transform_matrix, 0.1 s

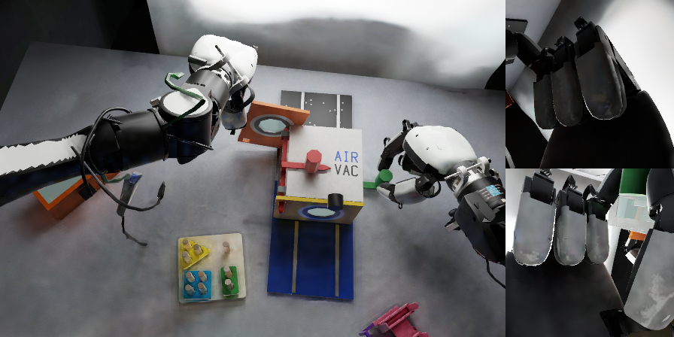R 492 -137 51, -11 86 -50, -99 -13 0, 21, tips 46 95 67, 50 47 71, 28 75 5, 41 72 -10, 52 72 -28. L 530 127 116, 7 -51 -86, 99 12 1, 18, tips 36 -92 72, 37 -47 74, 22 -73 10, 36 -72 -4, 50 -71 -18. Camera 163 20 731, 40 9 -91, 21 -98 0
right matrix: 0.063 -0.991 -0.115 0.492 -0.493 -0.131 0.860 -0.137 -0.868 0.002 -0.497 0.051; gripper: 0.021; thumb: 0.046 0.095 0.067; index: 0.050 0.047 0.071; middle: 0.028 0.075 0.005; ring: 0.041 0.072 -0.010; little: 0.052 0.072 -0.028
left matrix: -0.098 0.993 0.066 0.530 0.853 0.118 -0.509 0.127 -0.513 0.006 -0.858 0.116; gripper: 0.018; thumb: 0.036 -0.092 0.072; index: 0.037 -0.047 0.074; middle: 0.022 -0.073 0.010; ring: 0.036 -0.072 -0.004; little: 0.050 -0.071 -0.018

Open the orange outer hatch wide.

right matrix: 0.064 -0.991 -0.116 0.492 -0.493 -0.132 0.860 -0.137 -0.868 0.002 -0.497 0.051; gripper: 0.000
left matrix: -0.109 0.992 0.059 0.530 0.863 0.124 -0.490 0.142 -0.494 -0.002 -0.870 0.104; gripper: 0.011; thumb: 0.036 -0.093 0.072
